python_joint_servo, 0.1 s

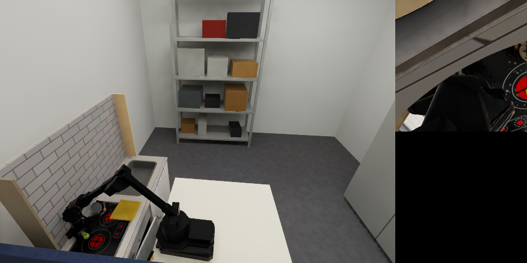R joints 5 39 -3 0 51 32, 401 37 14, 2 0 -100, -46 -89 -1, 37. Camera -149 466 806, 11 -86 -50, -99 -13 0
arm.servo_j([0.091, 0.673, -0.055, 0.008, 0.890, 0.558])
arm.gripper.move(0.037)

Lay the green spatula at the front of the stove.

arm.servo_j([0.090, 0.677, -0.053, 0.008, 0.890, 0.558])
arm.gripper.move(0.036)
